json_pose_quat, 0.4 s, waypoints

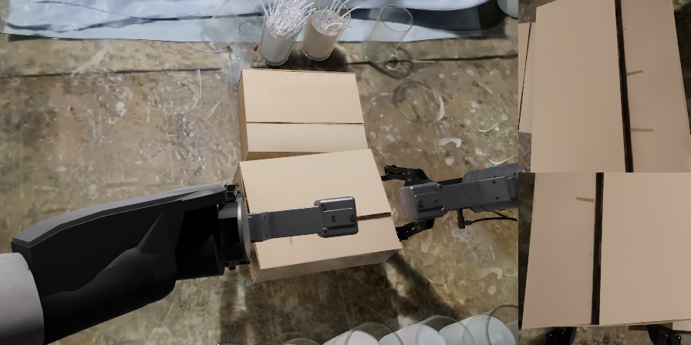R 425 -176 126, 24 47 -85, 95 5 30, 70. L 412 56 128, 35 -29 -89, -94 -5 -35, 70. Camera 163 192 859, 40 -21 -89, -14 -97 17
{"right": {"position": [0.425, -0.176, 0.126], "rotation": [0.066, -0.636, -0.722, -0.266], "gripper": 0.070}, "left": {"position": [0.412, 0.056, 0.128], "rotation": [0.023, -0.688, 0.688, -0.231], "gripper": 0.070}}

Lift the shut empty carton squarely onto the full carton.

{"right": {"position": [0.431, -0.172, 0.139], "rotation": [0.062, -0.651, -0.705, -0.275]}, "left": {"position": [0.432, 0.052, 0.138], "rotation": [0.016, -0.667, 0.707, -0.237], "gripper": 0.069}}
